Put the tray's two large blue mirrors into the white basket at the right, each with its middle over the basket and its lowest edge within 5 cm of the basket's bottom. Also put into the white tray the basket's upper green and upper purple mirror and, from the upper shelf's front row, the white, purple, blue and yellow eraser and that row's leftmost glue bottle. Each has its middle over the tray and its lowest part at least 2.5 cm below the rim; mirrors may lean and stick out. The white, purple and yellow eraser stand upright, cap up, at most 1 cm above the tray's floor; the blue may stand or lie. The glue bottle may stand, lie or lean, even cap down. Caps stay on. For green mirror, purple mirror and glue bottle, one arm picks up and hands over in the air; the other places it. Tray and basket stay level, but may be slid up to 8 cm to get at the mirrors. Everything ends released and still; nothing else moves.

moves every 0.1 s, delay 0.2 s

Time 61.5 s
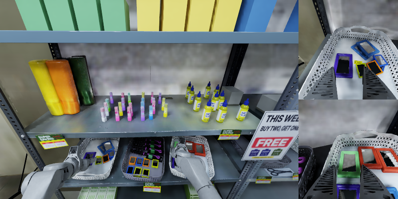C527 R555683406517564575597500477076e547611261 L401678380490568572599500513083e419609238 E500527

R503500504
R503500504
R503500504
R503499504
R503499504
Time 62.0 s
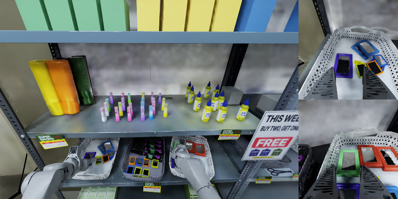C527 R555685406518564575597500477076e547611261 L401678380490568572599500513083e419609238 E500527

R503499504
R503499504
R502499503
R502500503
R502500503
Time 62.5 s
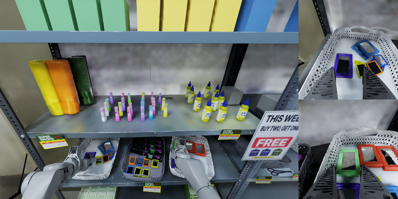C527 R555685406518564575597500477076e547611262 L401678380490568572599500513083e419609238 E500527

R502500503
R502500504
R502499504
R502498503
R502498503
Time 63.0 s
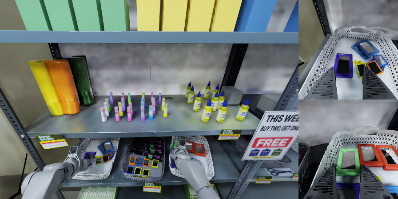C527 R555686406518564575597500477077e547611262 L401678380490568572599500513083e419609238 E500527

R502498503
R502498503
R502499502
R502499501
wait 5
R500500500499500500486 L500501501500500500513
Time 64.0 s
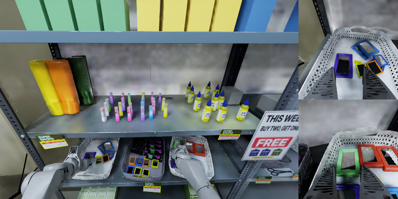C527 R556686407518564575597500477077e547611262 L401678380490568572599500513083e419609238 E500527

R500501500499500500486 L500501501500500500513
R500500500500500500489 L500500500500500500507
R500501500500500500489
R500501500500500500490
hold
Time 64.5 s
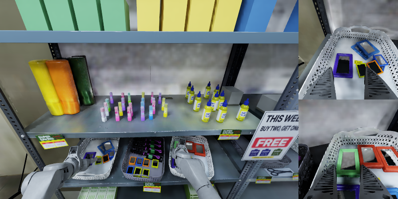C527 R556686407518564575597500477074e548611261 L400678380490568572599500513094e419609238 E500527

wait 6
R499494500
R499488500
R504478484503494500490
R509471467506487501490
R514472456506485500490
R517474455506485499490
R514473456506485499490
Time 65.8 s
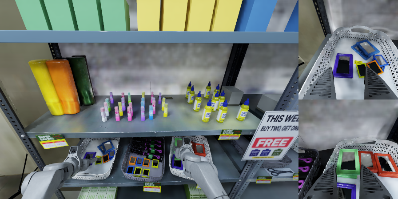C527 R557673401508558581599503488074e556614250 L400678380490568572599500513094e419609238 E500527

R514472457506485499490
R512471457506485499490
R512471457506484499490
R510472456506484499490
R509472456506485499490
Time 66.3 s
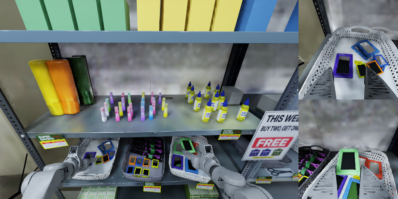C527 R564656382485547587599503515074e579612225 L400678380490568572599500513094e419609238 E500527

R503487472503491500490
R499501488500497500490
R499502497
R499501498
R499501498
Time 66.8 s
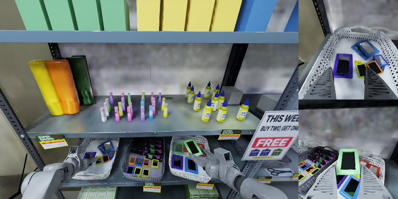C527 R568647370472541587595500531074e592603211 L400678380490568572599500513094e419609238 E500527

hold
hold
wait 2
R490497502501497500490e503500504
R464489505502489501490e509501514
R429481506503478501490e516503527
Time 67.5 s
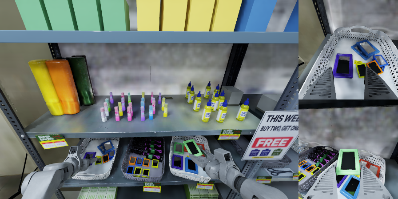C527 R567647369471541586595500532074e592603212 L400678380490568572599500513094e419609238 E500527

R406474501505469500490e523502540
R400474487505463497490e528497549
R409481470503459494490e532491554
R430492456502459491490e534484556
R458504448500461487490e534477553
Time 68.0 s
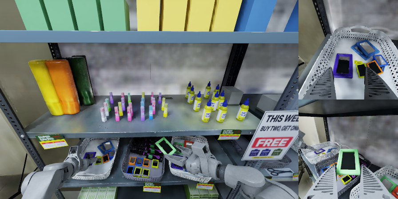C527 R525639363432538562567499574074e602602227 L400678380490568572599500513094e419609238 E500527

R486513445498465485490e531472548
R511516452497471484490e528470540
R526516461496477485490e523471531
R529512474496484488490e517476523
R522507488498491492490e510484514
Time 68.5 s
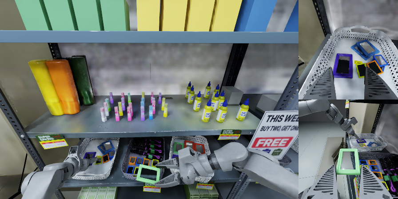C527 R510644333418556509509498600074e616592248 L400678380490568572599500513094e419609238 E500527

R511503499500497496490e504493506
R504501502
R501502501
R501502501
R501502501
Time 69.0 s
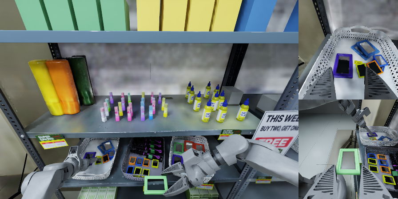C527 R516647328423564497497500600074e620586254 L400678380490568572599500513094e418609237 E500527

R501502501
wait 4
L514490503503505500500e495497494
L556467503508520498500e480489481
L615448488511538495500e464477469
L657446453509548493500e456467466
L598472458503530496500e473478479
L586481445500527495500e478479485
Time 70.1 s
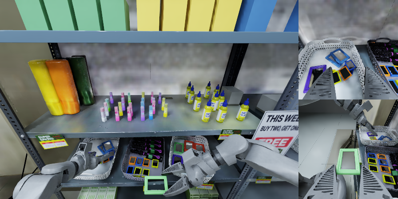C527 R516647328423564498497500600074e620585254 L435663378522559578597495476094e411604230 E500527

L584481443500525494500e481481488
L548490464500514497500e489488492
L509499490500503500500
L502499499
hold
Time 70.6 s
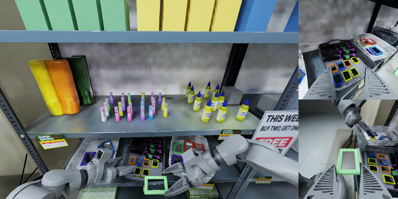C527 R516647328423564498497500600074e621585254 L471654357554555564580489442094e401595224 E500527

hold
L511494500501504499500e497499506
L536482499503514499500e493498522
L562469494506525501500e487495541
L571462485508533504500e483488555
L564465472508537507500e481479562
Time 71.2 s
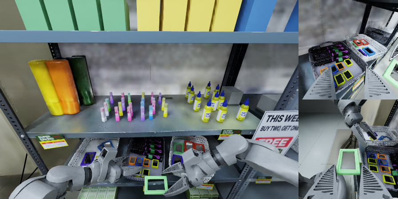C527 R516647328423564498497500600074e621585254 L483650355564553556571489430094e399594230 E500527

L544475462507537510500e481471562
L519488459504535513500e482464556
L497497464502529515500e485463547
L483500477502520513500e488467533
L484500489502512509500e493478518
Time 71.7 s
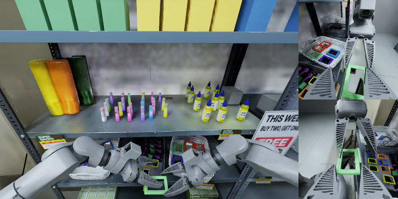C527 R516647328423564498497500600074e621585254 L509640333578561511515499401094e391583256 E500527

L491499499501505504500e497490508
L498498503
hold
hold
hold
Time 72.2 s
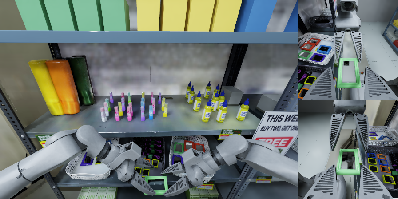C527 R516647328423564498497500600074e621585254 L505641328572569500500500400094e388575264 E500527

L500508500501500501500e500502499
L500523500e502505498
L499527500501500501500e503506498
L499515500e502504499
L500504501
L500501502
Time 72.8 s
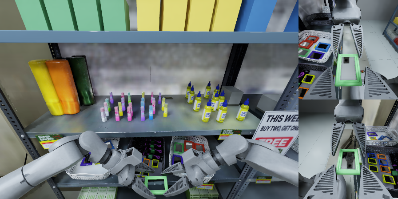C527 R516647328423564498497500600074e621585254 L505648328571570500499501400094e388576264 E500527

L500501502
hold
hold
hold
L500500500500500500467
L500500500500500500467
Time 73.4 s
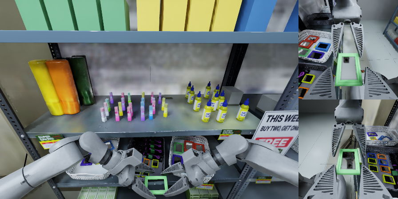C527 R516647328423564498497500600074e621585254 L505648328571570500499502400094e389577264 E500527

L500500500500500500485
L500500500500500500489
L500500500500500500489
L500500500500500500489
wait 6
R500500500500500501516
R500500500500500500516
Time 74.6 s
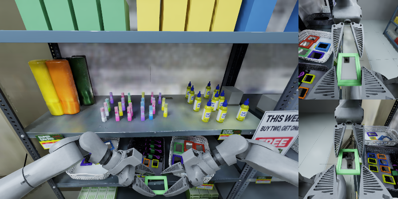C527 R516647328423564498497500600074e621585254 L505648328571570501499502400073e389577264 E500527

R500500500500500500512
hold
hold
hold
hold
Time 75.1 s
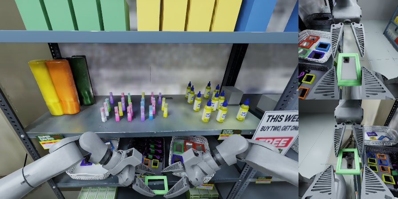C527 R517647328423564498497500600087e621584254 L505648328571570501499502400073e389577264 E500527

R508489500
R516478500
R507469489500502500500
R495466476500505500500
R491469467498506499500
R492475462497505499500e505492470
R491477460496505499500e493517465
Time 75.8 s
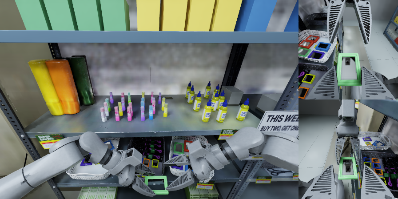C527 R518630327422562505504497600087e627575249 L505648328571570501499502400073e389577264 E500527

R487475460495507501500
R487470464497506501500
R488467468498506501500
R492481480498504501500
R497497493
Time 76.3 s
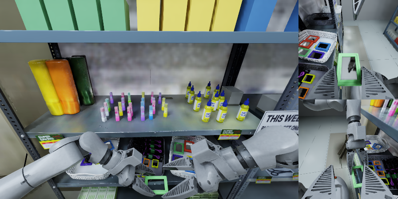C527 R513613311423563511514499599087e627575237 L505648328571570501499502400073e389577264 E500527

R500501499
R500500499
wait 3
R501498503501501500500e500501499
R503492512502505501500e499501498
R505485524502509503500e499501498
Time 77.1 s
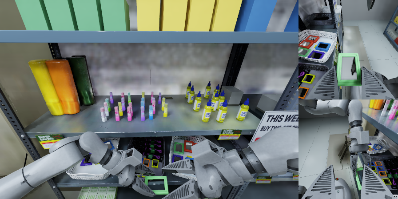C527 R512610308423563513516500599087e626577235 L505648328571570501499502400073e389577264 E500527

R510479534502513505500e499501498
R517472544504517505500e499502497
R524468547504520506500e498502496
R532465548503522506500e498503495
R541465547503524506500e498502494
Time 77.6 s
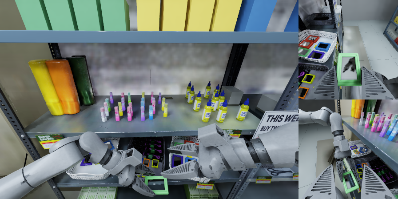C527 R517598324424556533538497593087e626578234 L505648328571570501499502400073e389577264 E500527

R548464544504524505500e498502493
R554467536502524505500e498502492
R558470528502524505500e498502491
R560473521502523504500e497502490
R559477512500521503500e498501491
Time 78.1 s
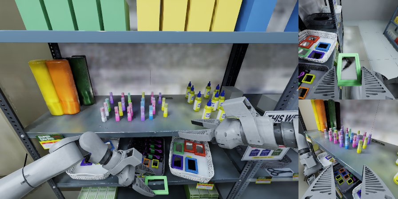C527 R541579346440545566573497568087e625579231 L505648328571570501499502400073e389577264 E500527

R556480506500519502500e499500492
R551483501501517501500e498501491
R544487497500514501500e498501491
R536490495500511501500e498501493
R527493496500509501500e498501494
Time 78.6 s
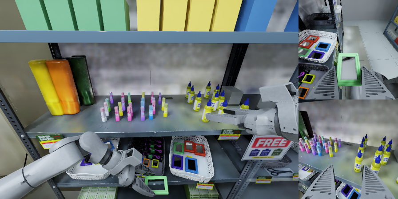C527 R568567350465542584592500539087e624579226 L505648328571570501499502400073e389577264 E500527

R516497497500505501500e499500497
R507499499e500500499
R503500500
R502500500
hold
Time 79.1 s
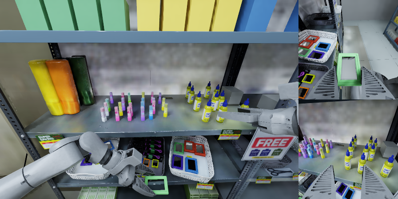C527 R578565348473541587596501530087e623580224 L505648328571570501499502400073e389577263 E500527

R502499501
R501499501
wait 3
L500500507501498499490e501503497
L498499527504491497490e502511488
L490499551508480494490e505520473
L473504564509472492490e507525458
L447514563508467493490e509526447
L421524554506464496490e510522441
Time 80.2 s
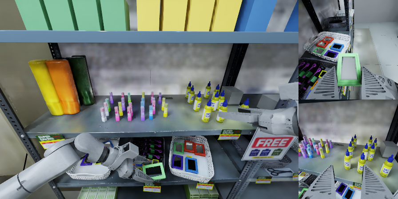C527 R578565348473542587596501529087e623580224 L500646345573565522519511402073e390581256 E500527

L407531535504465499490e510515442
L411532516502471501490e509508450
L440525502500482502490e506504468
L476513497499493501490e503502487
L495503499
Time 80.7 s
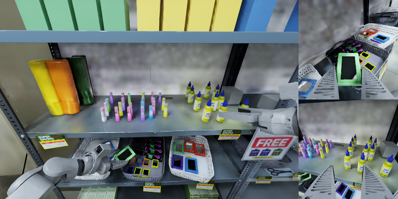C527 R578565348473541587596501529087e623580224 L459655367550558565569520430073e394589232 E500527

L498500501
L498501501
L498501501
hold
hold
hold
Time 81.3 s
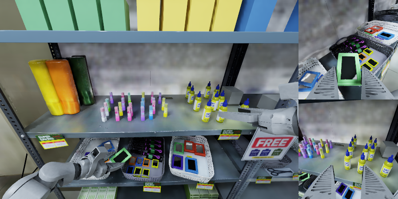C527 R578565348473541587596501529087e623580224 L456657366547559566571519432073e395590230 E500527

L482503513500494499490e502503503
L438511541499478497490e509512510
L391525561496461495490e518522520
L370541555493452492490e525527530
L384554533490453489490e528526535
L421556510488463489490e526521534
L463539501491478491490e518513525
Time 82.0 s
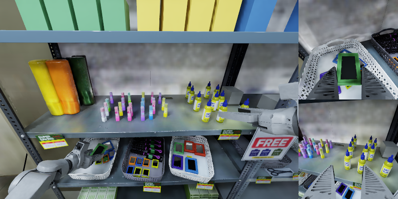C527 R578565348473541587596501529087e623580224 L409671386509562578598510481073e401597237 E500527

L492516502497491495490e508505512
L501503502
L502499501
L502499501
L502499501
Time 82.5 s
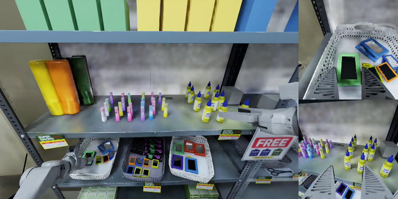C527 R578565348473541587596501529087e623580224 L394685386494569572600500508073e408603246 E500527

L501499501
hold
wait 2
R500500500500500500460 L500500500500500500514
R500500500500500500460 L500500500500500500511
R500500500500500500480 L500500500500500500508
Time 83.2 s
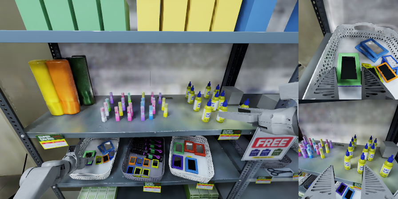C527 R578565348473541587596501529078e623580224 L394685386494569572600500509074e408603246 E500527

hold
hold
hold
hold
hold
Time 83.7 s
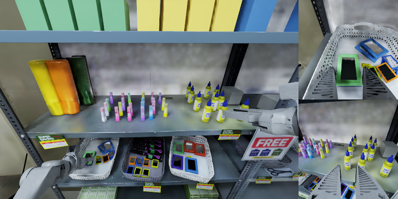C527 R578565348473541587596501529047e623580224 L394685386494569572600500509082e408603245 E500527

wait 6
L500492500
L500484500
L499482505505495501500
L500484510510491502500
L504486512512489502500
L502485512512489502500
L504492507507494501500
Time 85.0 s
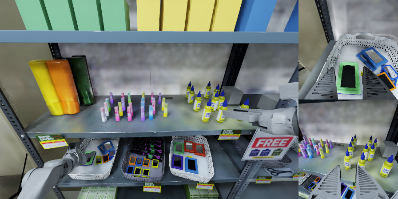C527 R578565348473541587596501529047e623580224 L394676390486562577599501517082e412605243 E500527

L502499501502498500500
hold
hold
hold
hold
